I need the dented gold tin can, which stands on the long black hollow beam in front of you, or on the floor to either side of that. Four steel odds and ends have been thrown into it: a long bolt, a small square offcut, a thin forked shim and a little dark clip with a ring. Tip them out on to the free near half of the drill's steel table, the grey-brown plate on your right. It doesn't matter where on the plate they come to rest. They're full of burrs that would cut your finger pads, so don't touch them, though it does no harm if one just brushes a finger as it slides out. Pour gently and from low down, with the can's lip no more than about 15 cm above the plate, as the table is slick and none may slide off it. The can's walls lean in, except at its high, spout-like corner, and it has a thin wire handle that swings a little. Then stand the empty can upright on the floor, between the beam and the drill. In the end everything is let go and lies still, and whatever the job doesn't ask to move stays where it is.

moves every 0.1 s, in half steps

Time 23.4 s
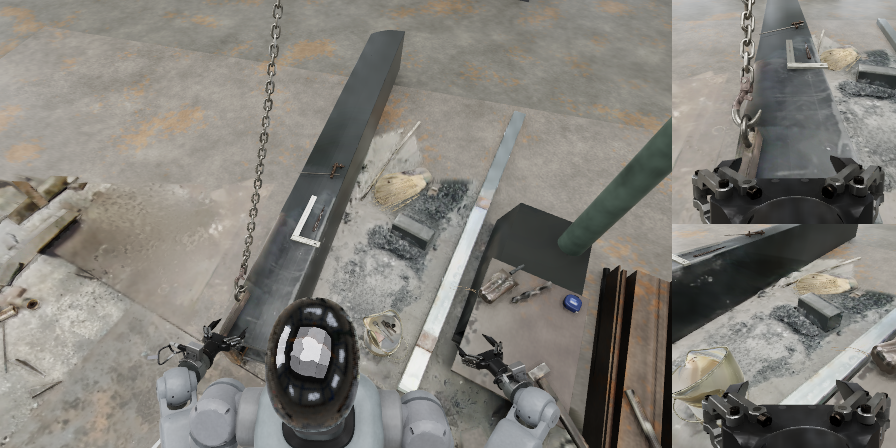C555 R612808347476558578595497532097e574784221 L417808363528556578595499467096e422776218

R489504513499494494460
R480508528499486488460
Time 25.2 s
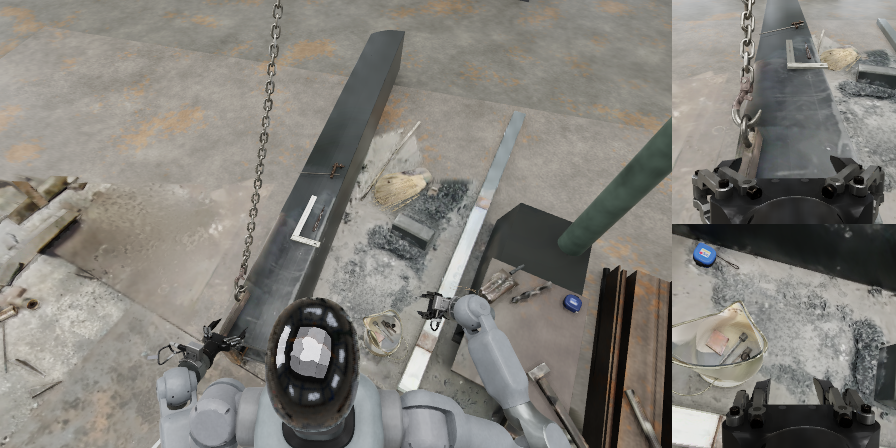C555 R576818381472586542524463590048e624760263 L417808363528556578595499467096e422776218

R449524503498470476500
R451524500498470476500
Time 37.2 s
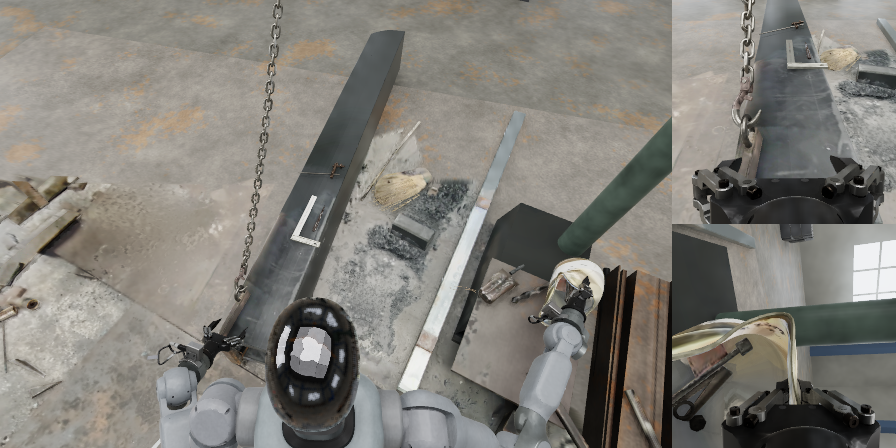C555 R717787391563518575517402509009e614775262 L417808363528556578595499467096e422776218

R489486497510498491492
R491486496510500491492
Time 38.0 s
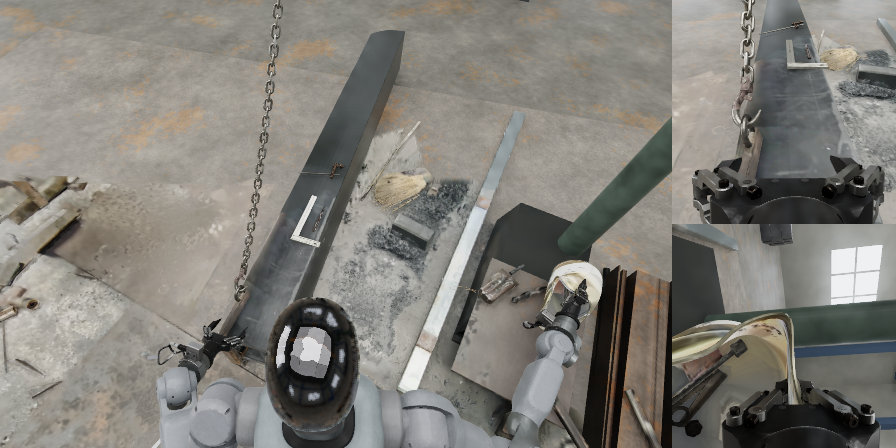C555 R715788389564509576511401502010e611779260 L417808363528556578595499467096e422776218

R497484505
R497482505
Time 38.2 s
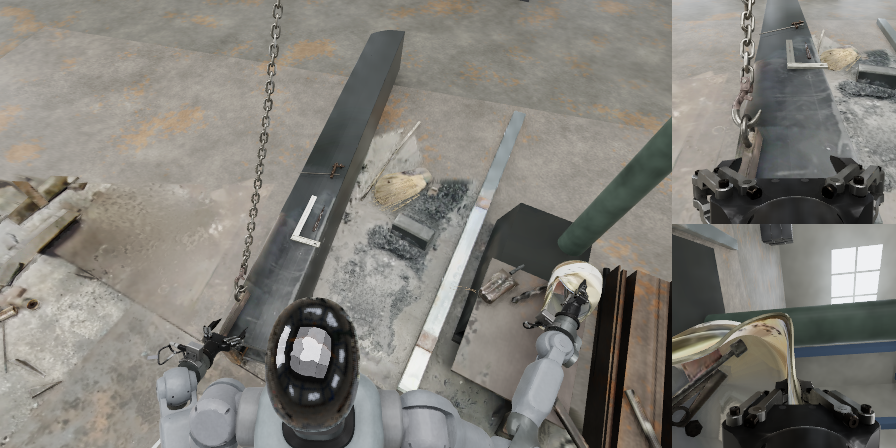C555 R715788389564509576511401502010e611779260 L417808363528556578595499467096e422776218

R497482505
R497486505
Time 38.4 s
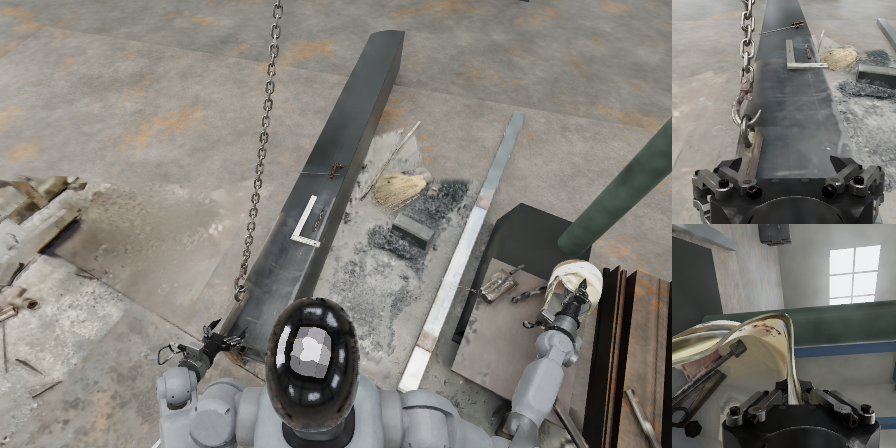C555 R715787389564508576511401501010e610779260 L417808363528556578595499467096e422776218

R499490502
R500494502
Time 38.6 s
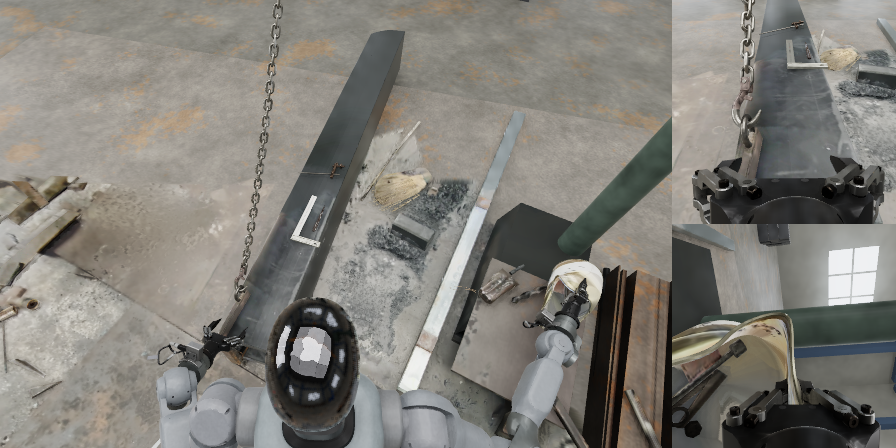C555 R715786389564507576510401501010e611779260 L417808363528556578595499467096e422776218

R500494502
R500496502
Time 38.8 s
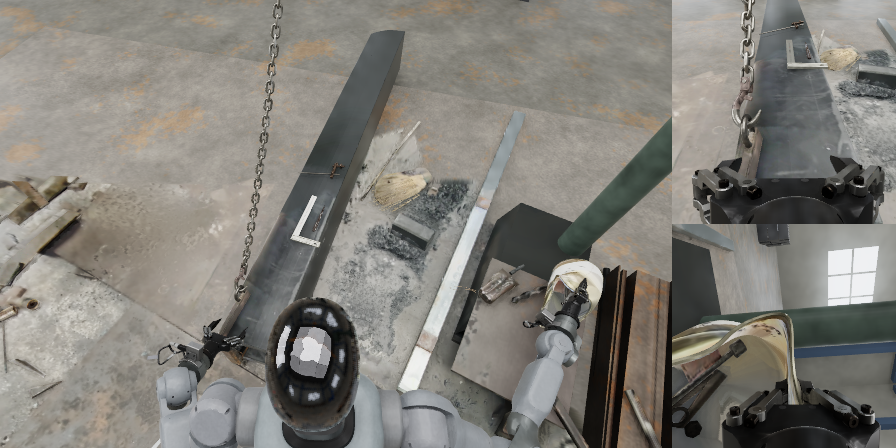C555 R715786390564507576510401501010e611779260 L417808363528556578595499467096e422776218

hold
hold
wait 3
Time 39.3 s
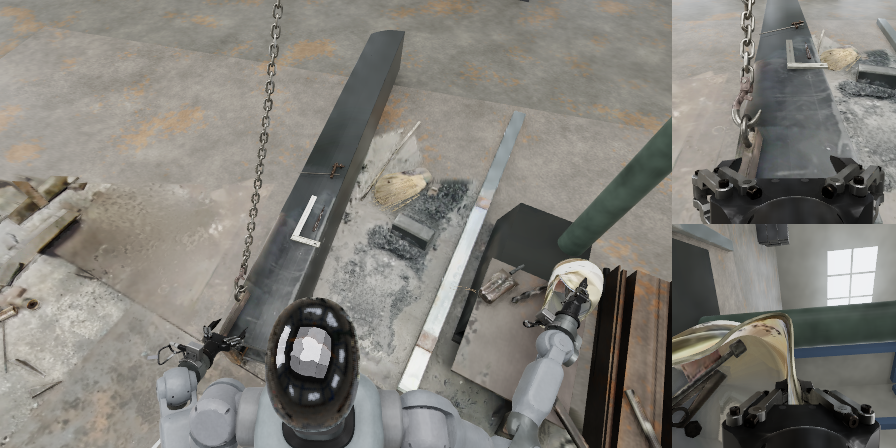C555 R715785390564507576510401501010e611779260 L417808363528556578595499467096e422776218

R494502491507500496490
R488502485516500492490
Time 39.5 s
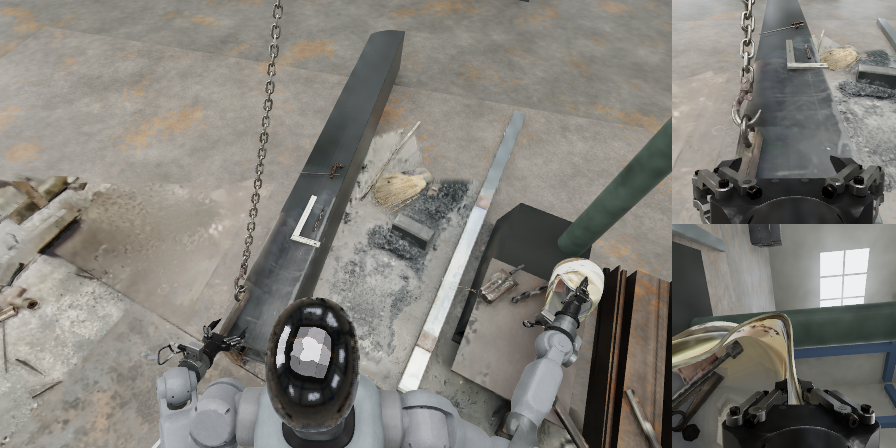C555 R714783389564501577507400496011e609780260 L417808363528556578595499467096e422776218

R484516477516502492490
R485524475515504492490
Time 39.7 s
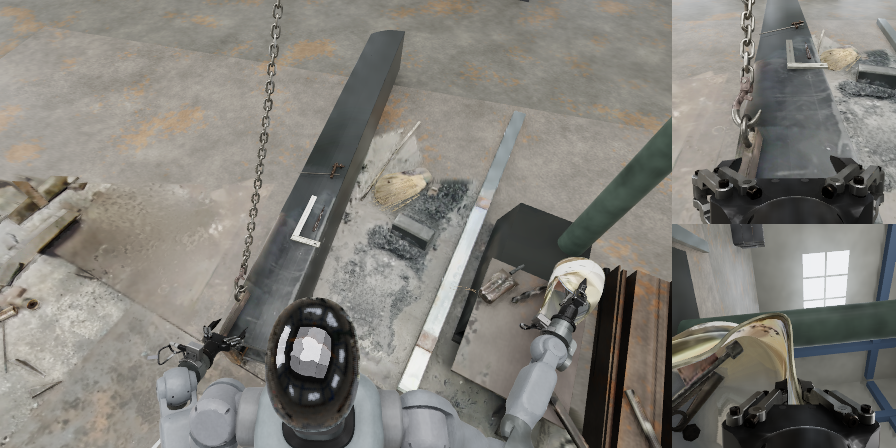C555 R713783388564496577504400491011e607782259 L417808363528556578595499467096e422776218

R479526468520502489490
R472526464526500487490
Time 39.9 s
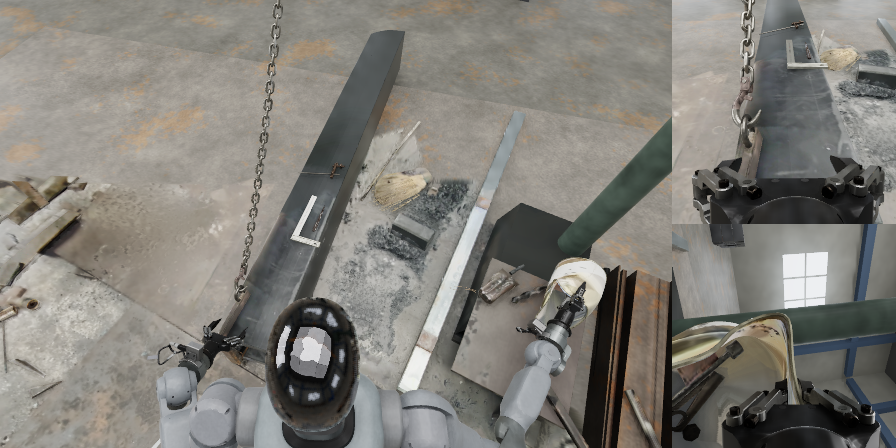C555 R711783384564483575497402481011e603785259 L417808363528556578595499467096e422776218

R473536468520502489490
R477540473515502492490
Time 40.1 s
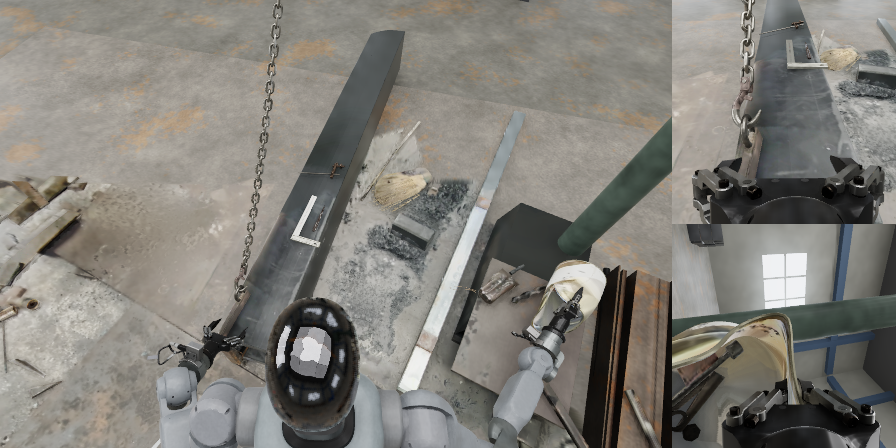C555 R709785381564477573493403475011e601788259 L417808363528556578595499467096e422776218

R481528482513500493490
R484518486509498494490
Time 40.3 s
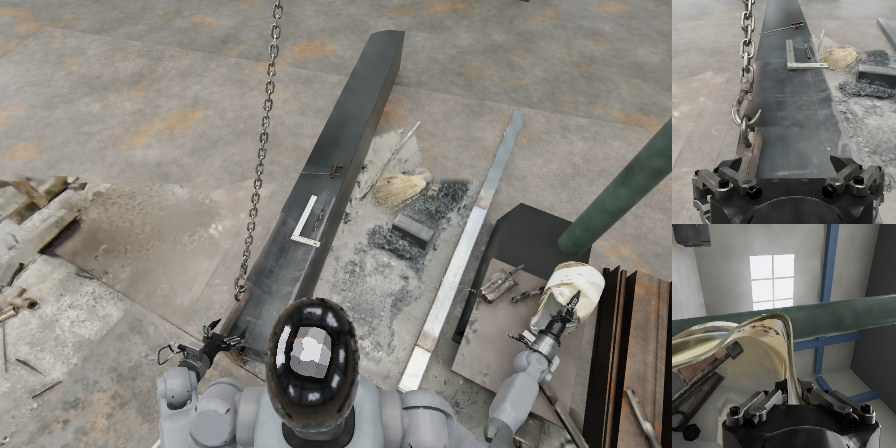C555 R707787379563471572490405470011e599790260 L417808363528556578595499467096e422776218

R489512488507500496490
R490508492505500497490
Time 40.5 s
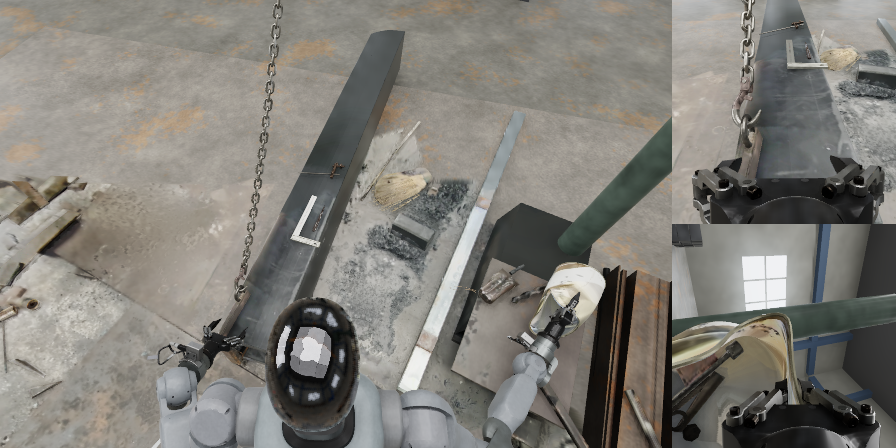C555 R706787378562467571488406468011e598790260 L417808363528556578595499467096e422776218

R488506495505500497490
R488502495505498497490
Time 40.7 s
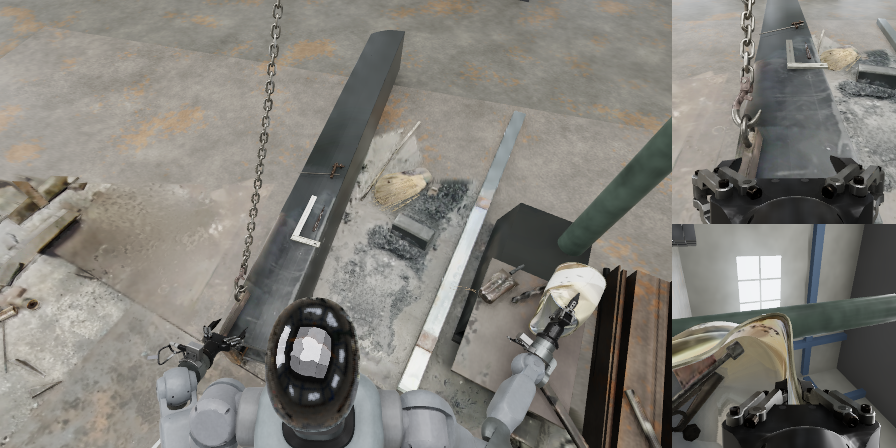C555 R705787377562464570486407465011e597791261 L417808363528556578595499467096e422776218

R488502495505498497490
R488504495505500497490
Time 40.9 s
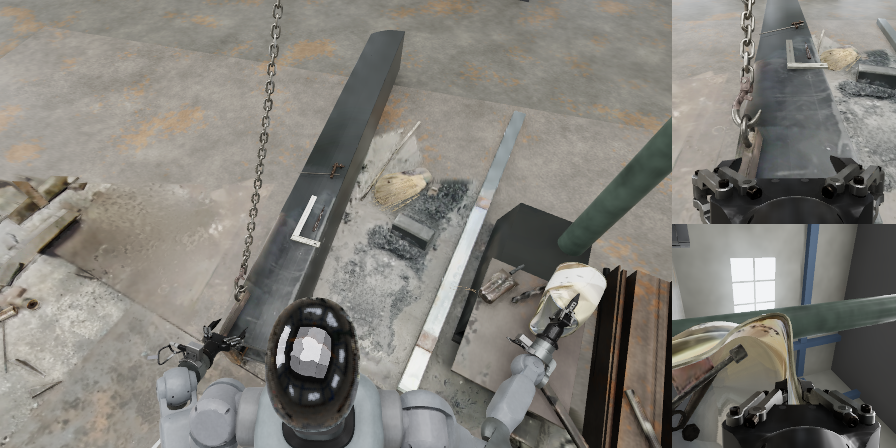C555 R705786376561461569484408463011e597791261 L417808363528556578595499467096e422776218

R488504495507500496490
R488504495505498497490
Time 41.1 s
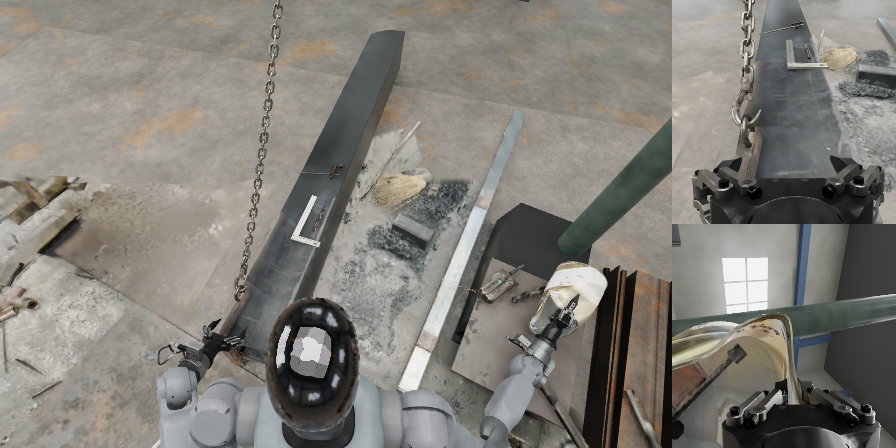C555 R704785375560458568482410461011e597791262 L417808363528556578595499467096e422776218

R490504494505498497490
R490502492505500497490
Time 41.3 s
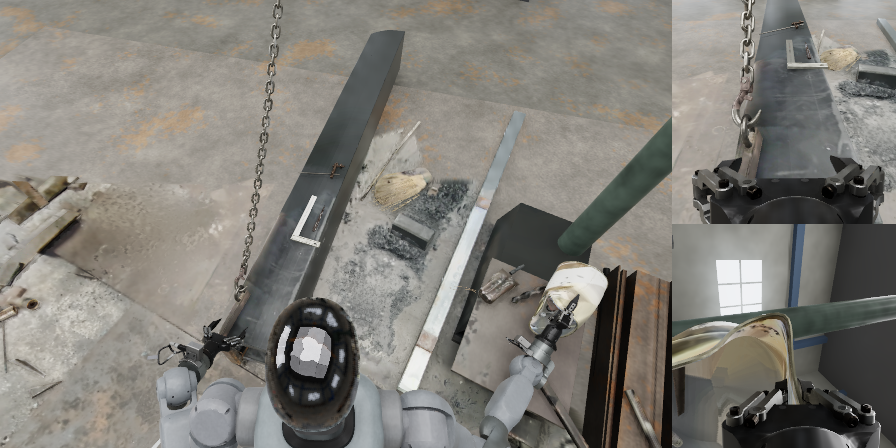C555 R703784374559456568481411459011e597791262 L417808363528556578595499467096e422776218

R490500492505500497490
R488498495505500497490
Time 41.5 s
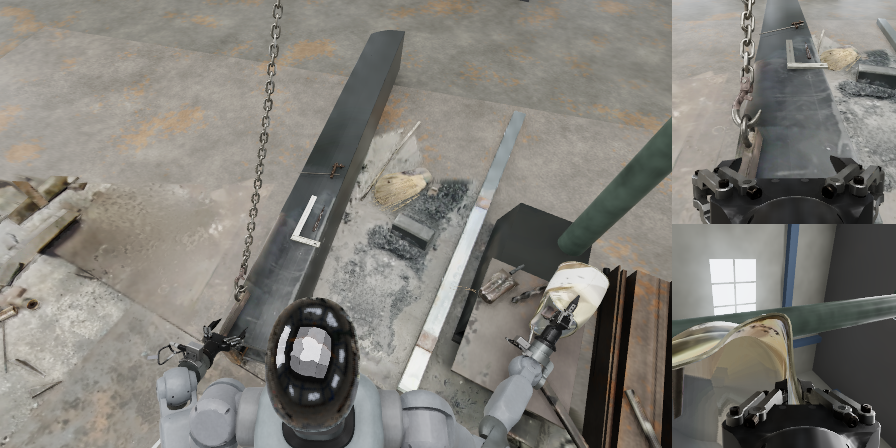C555 R702783373558453566479412457011e596792263 L417808363528556578595499467096e422776218

R488494495505500497490
R488494495505498497490
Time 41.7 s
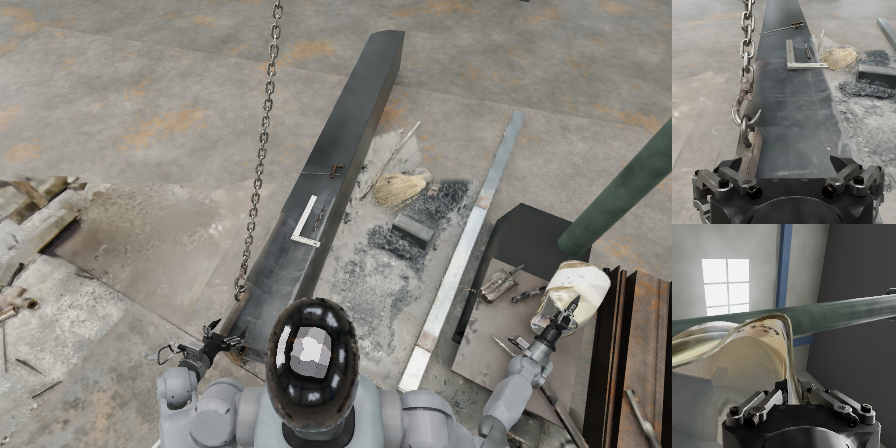C555 R701781373557450565477414454011e596792263 L417808363528556578595499467096e422776218

R488492493505498497490
R487490491505500495490
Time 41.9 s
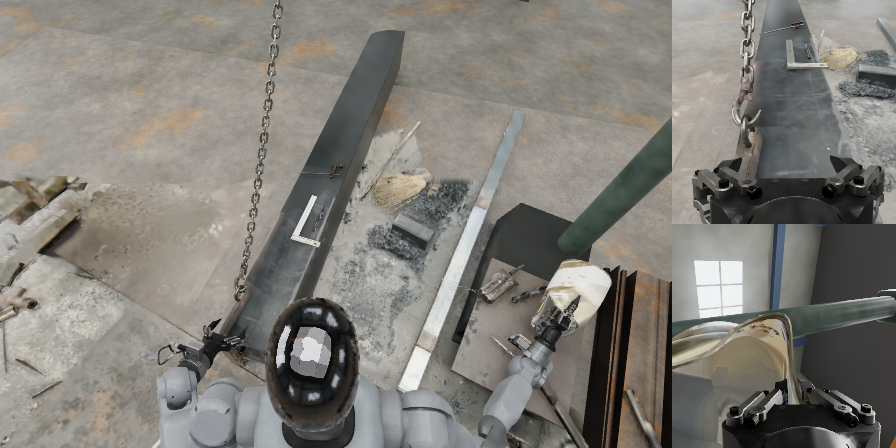C555 R700779372556447564475416452011e596792263 L417808363528556578595499467096e422776218

R487486489507500494490
R487486489509500496490
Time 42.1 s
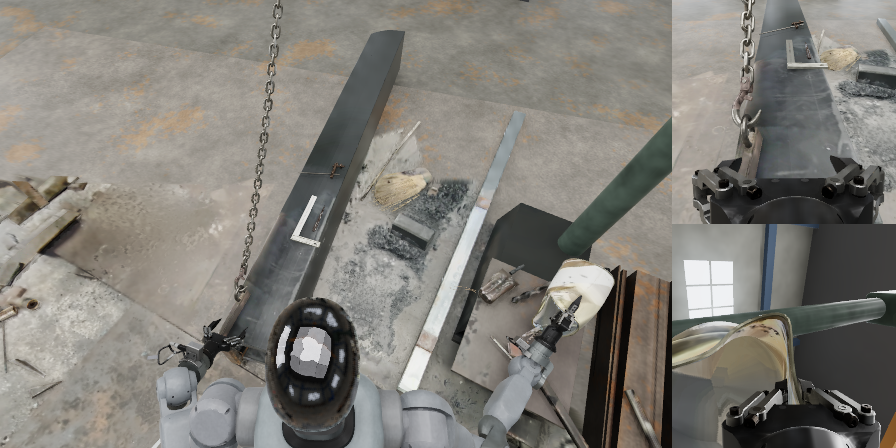C555 R700777371555445563473417450011e596792263 L417808363528556578595499467096e422776218

R485484489509500494490
R484482487509498494490
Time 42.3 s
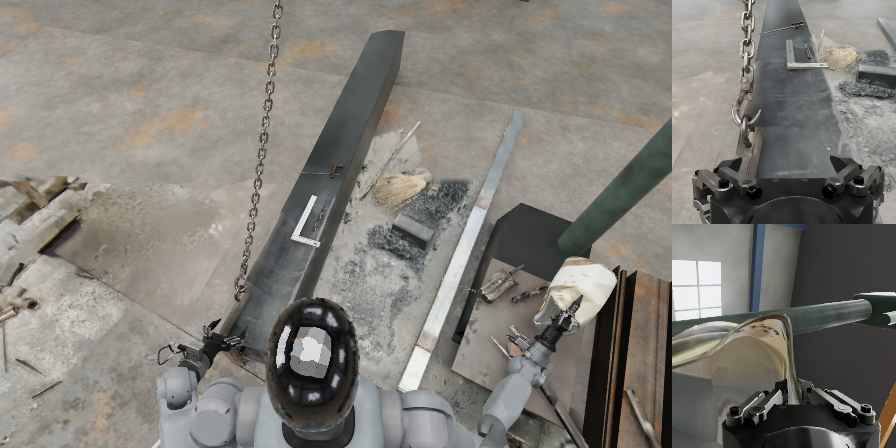C555 R698773369552439560470421446011e596792264 L417808363528556578595499467096e422776218

R483482484509498494490
R481480482510500491490
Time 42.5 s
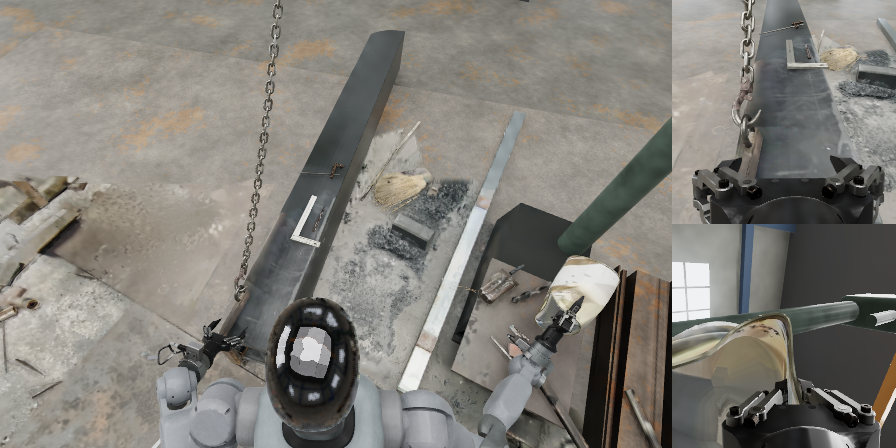C555 R696769367550435557467425443011e596792264 L417808363528556578595499467096e422776218

R487492491507500494490
R496510501
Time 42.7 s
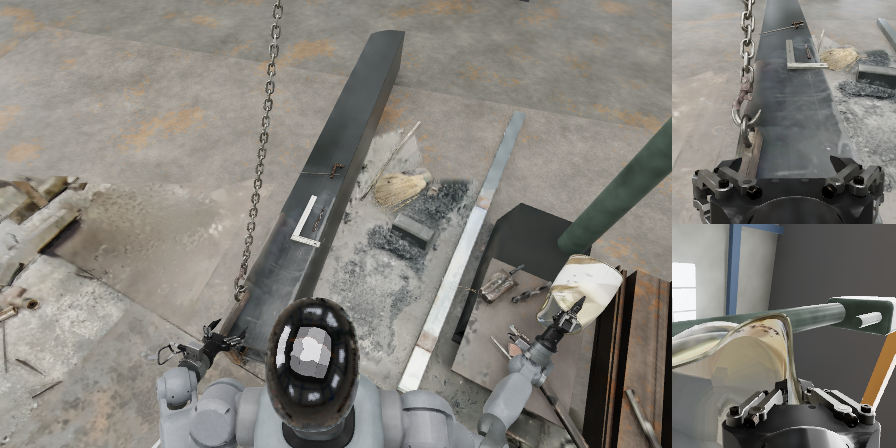C555 R695767366548432555465428440011e596792265 L417808363528556578595499467096e422776218

R499520504
R497518505
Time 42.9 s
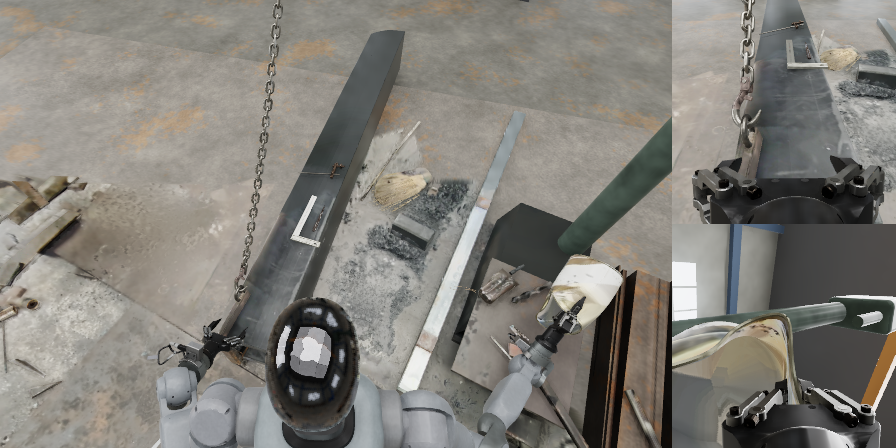C555 R695767366549432555465427441011e596792265 L417808363528556578595499467096e422776218

R497516505
R499514502
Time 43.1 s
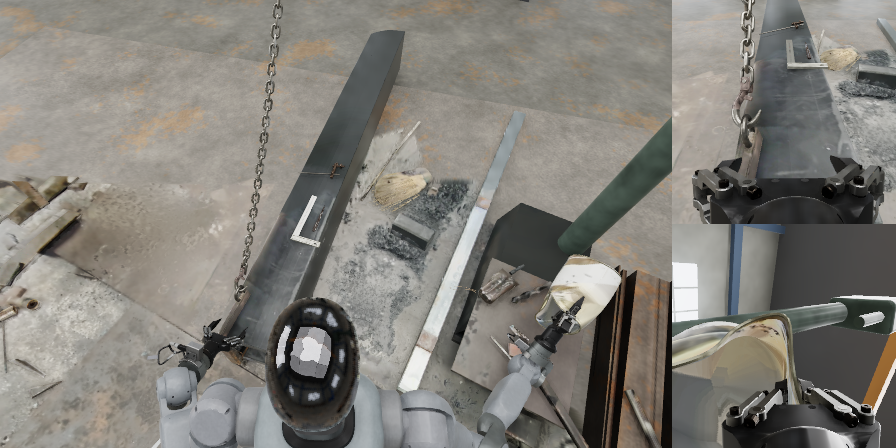C555 R695768366549432555466427441011e596792265 L417808363528556578595499467096e422776218

R500510500
R500508500
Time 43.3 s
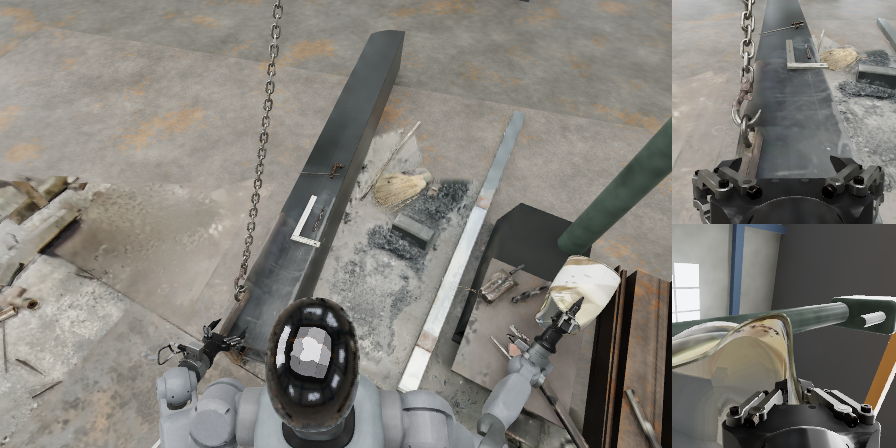C555 R695769366549433556466427441011e596793265 L417808363528556578595499467096e422776218

R500504502
hold
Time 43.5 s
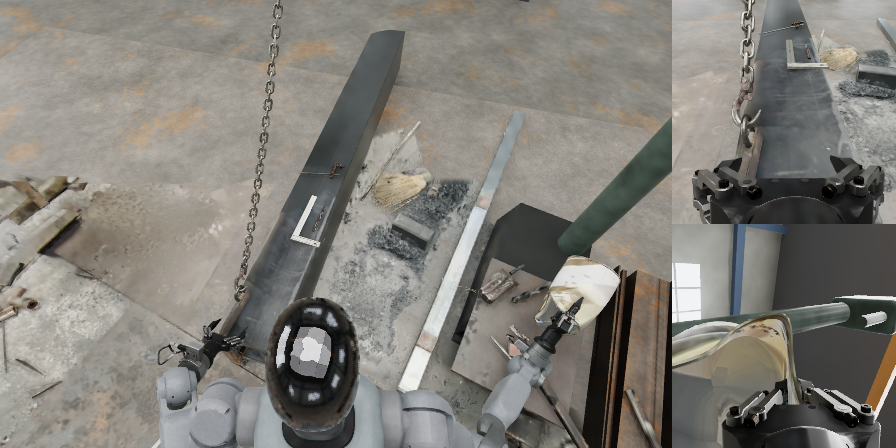C555 R695769366549433556466426441011e596793265 L417808363528556578595499467096e422776218

hold
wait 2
R514488515492500508490
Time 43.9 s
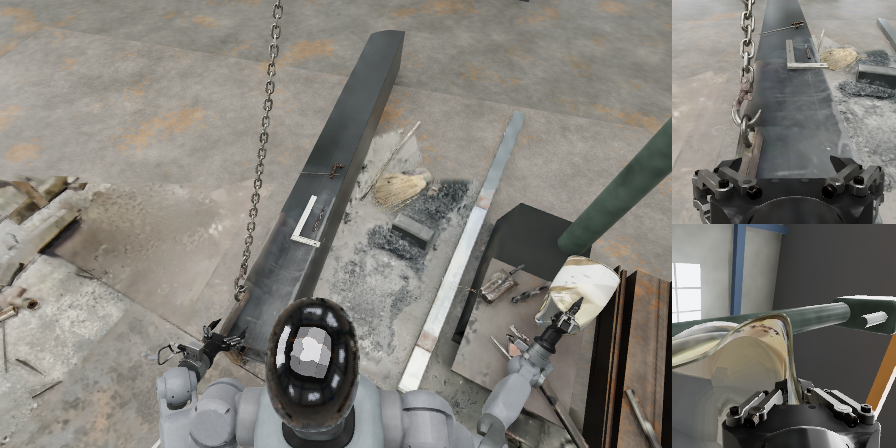C555 R696770367550435557468425443011e596792264 L417808363528556578595499467096e422776218

R528478530483500515490
R526460539479500516490
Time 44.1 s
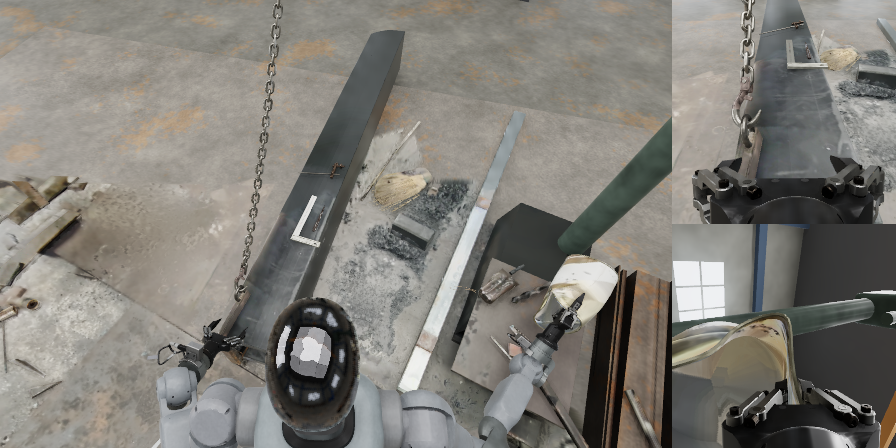C555 R699770371555444562473418449011e596791261 L417808363528556578595499467096e422776218

R523448548476498519490
R496452557474492519490
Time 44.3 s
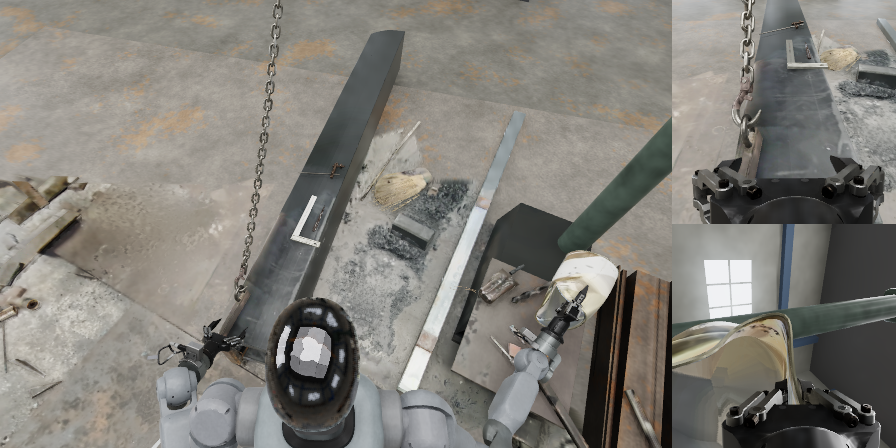C555 R702768375558453566479413456011e597790259 L417808363528556578595499467096e422776218

R476456558475490517490
R454466555479488514490
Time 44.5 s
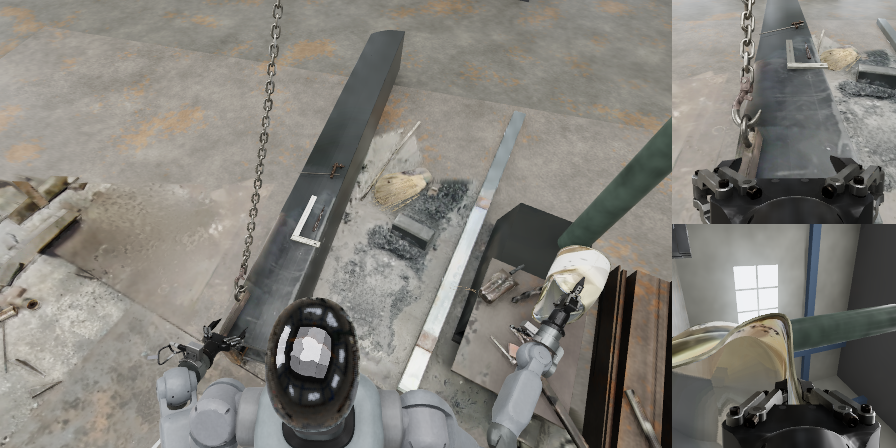C555 R700766381559464572488407465011e599788255 L417808363528556578595499467096e422776218

R444476549481486513490
R450482540484488510490
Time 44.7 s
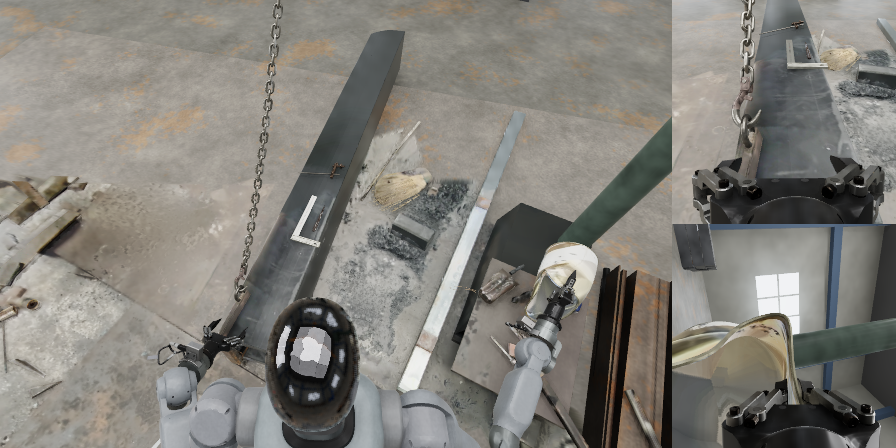C555 R693765388557476579496404473011e601785252 L417808363528556578595499467096e422776218

R449486534485490508490
R442490533485490508490
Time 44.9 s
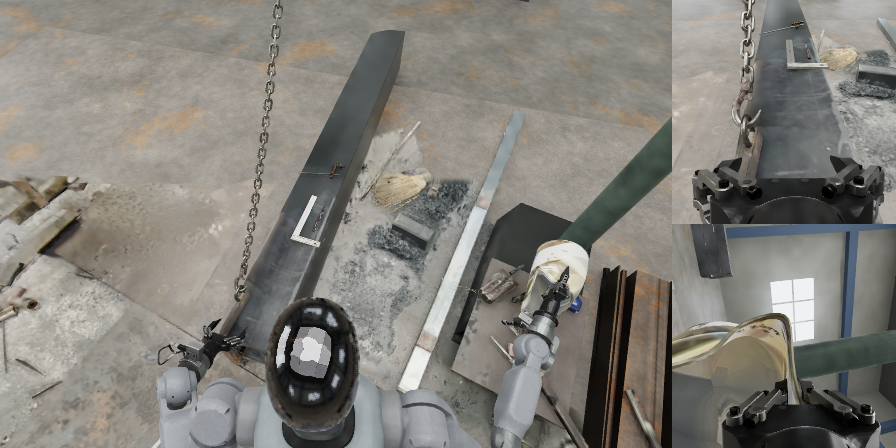C555 R688766391555483582501402479011e602784250 L417808363528556578595499467096e422776218

R437494535487488507490
R437496535487488505490
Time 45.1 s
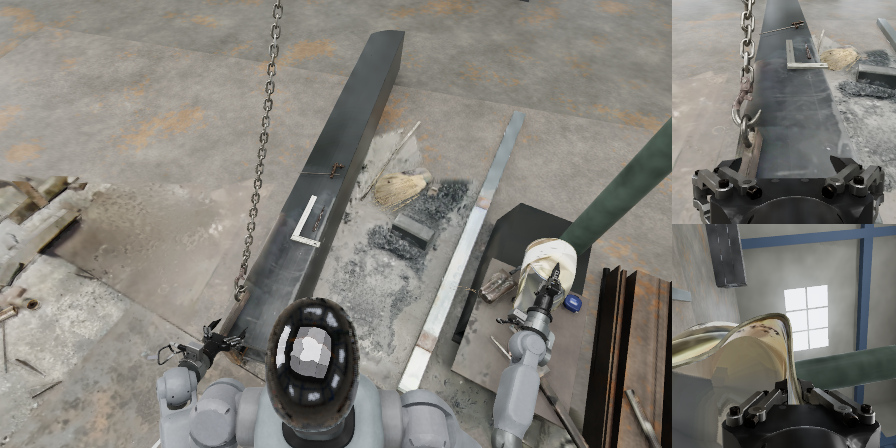C555 R683766394552487584504402483011e602783249 L417808363528556578595499467096e422776218

R436500533487488505490
R436502531487488505490
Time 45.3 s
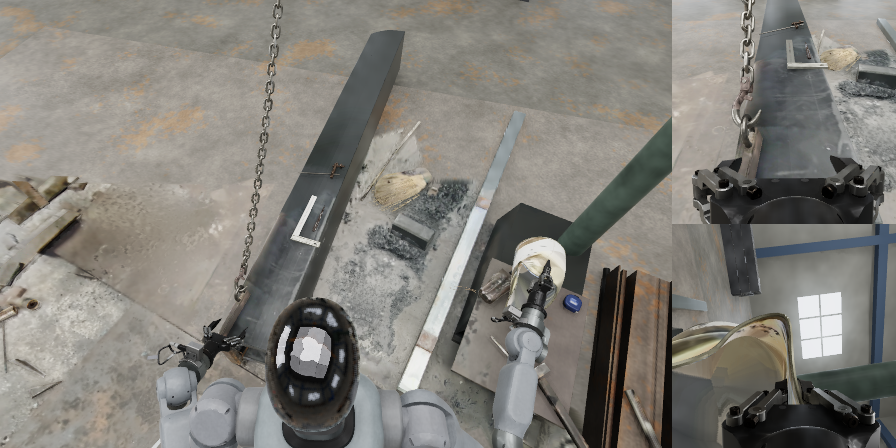C555 R676767398548495587508401490011e604782249 L417808363528556578595499467096e422776218

R436502531487488505490
R435504529487488505490
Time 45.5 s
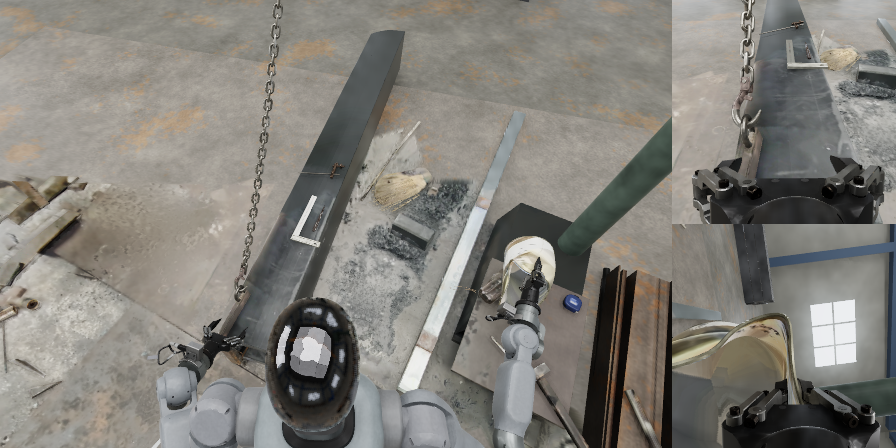C555 R669769401545500589511401495011e605780249 L417808363528556578595499467096e422776218

R437504528489490505490
R435508527489490505490
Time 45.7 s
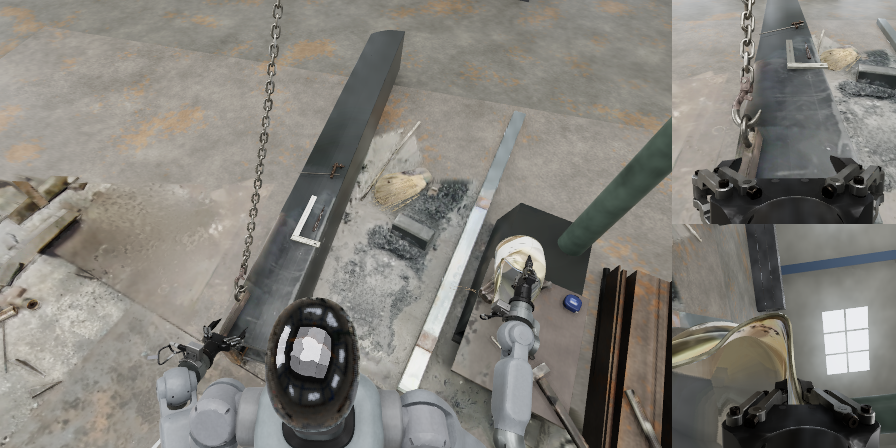C555 R664770403542504591512401499011e606780249 L417808363528556578595499467096e422776218

R433510527487488505490
R435506527488488503490
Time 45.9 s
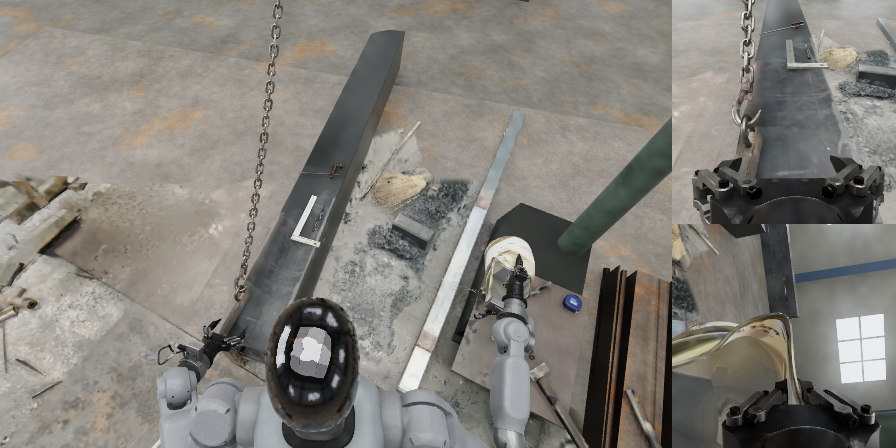C555 R657772406538511592515401505011e607778249 L417808363528556578595499467096e422776218

R439506526488490503490
R437510527488490503490
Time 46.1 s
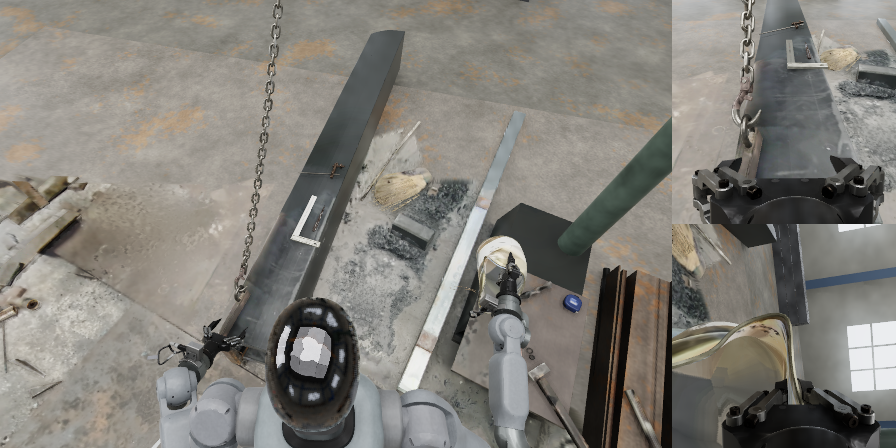C555 R650774409534516593516402511011e609777250 L417808363528556578595499467096e422776218

R436512525488490503490
R438514522486490503490
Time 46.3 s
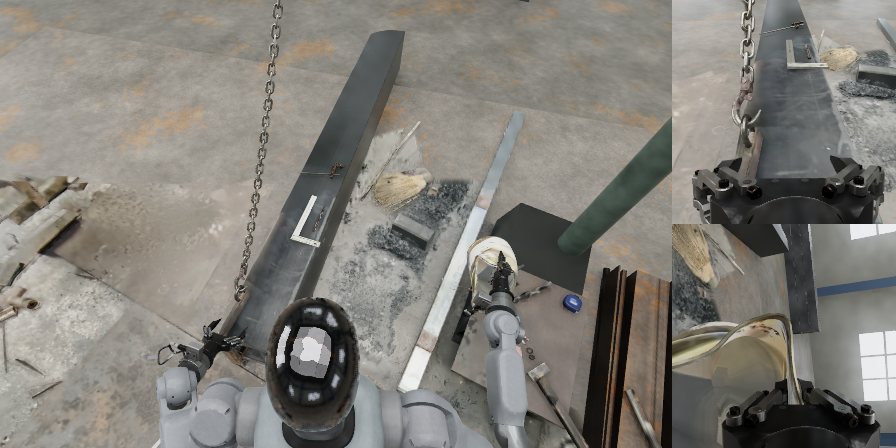C555 R643777411530522593518403517011e611776252 L417808363528556578595499467096e422776218

R438518522486488503490
R439518520488488501490
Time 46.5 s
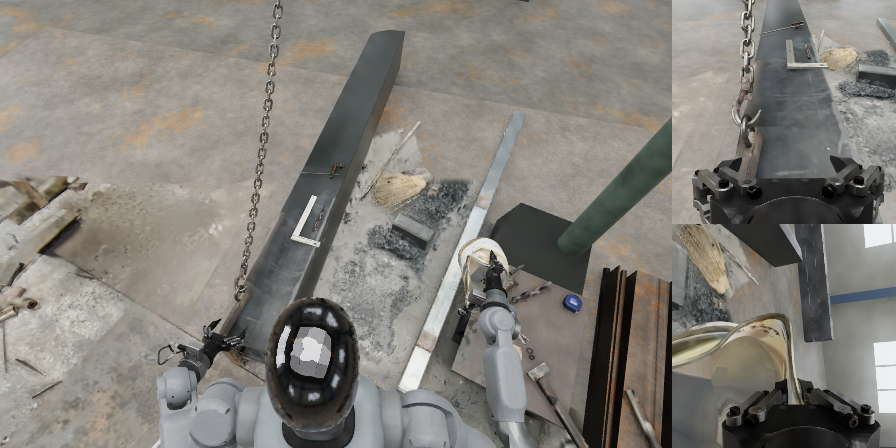C555 R636779413526527593518404523011e613774254 L417808363528556578595499467096e422776218

R440522517486490502490
R438526518484490502490
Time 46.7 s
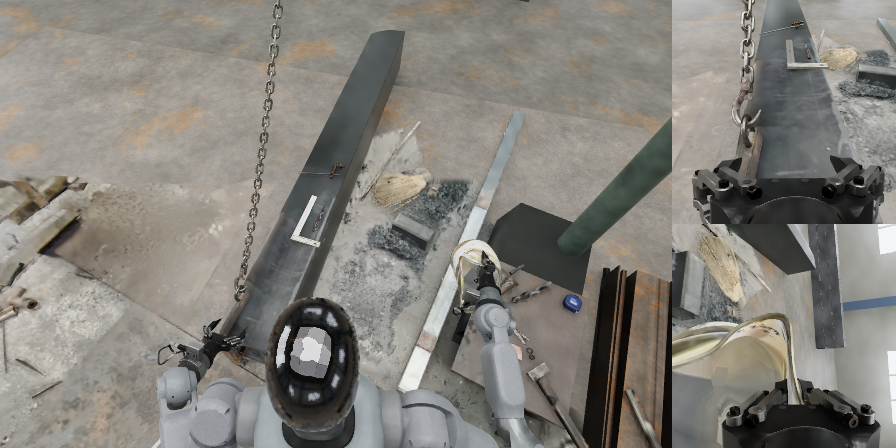C555 R630782415522533592518406529011e614773256 L417808363528556578595499467096e422776218

R440524517486490503490
R441526513486490502490
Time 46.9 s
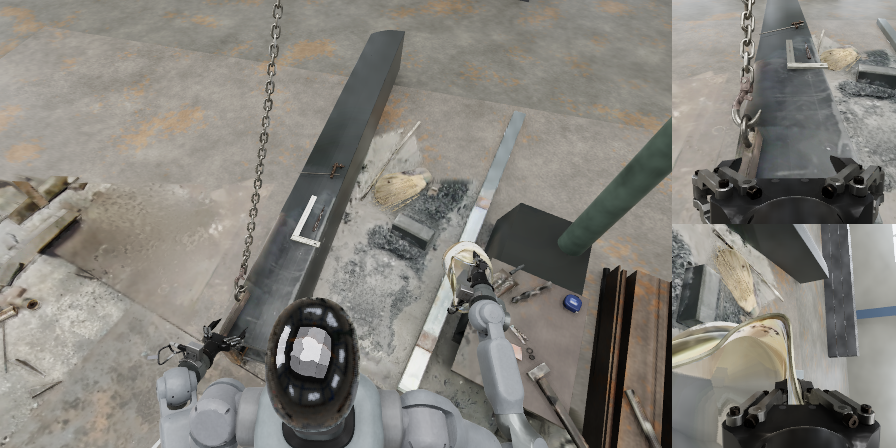C555 R624785416518538591518408535011e616772258 L417808363528556578595499467096e422776218

R441532511484490502490
R441530511486488502490
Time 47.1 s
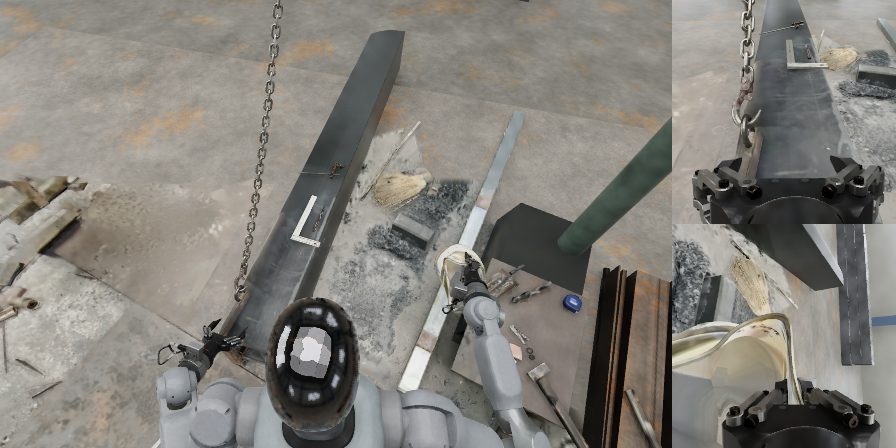C555 R618789417514543589517410541011e617771261 L417808363528556578595499467096e422776218

R440530509486488502490
R440534507484488502490
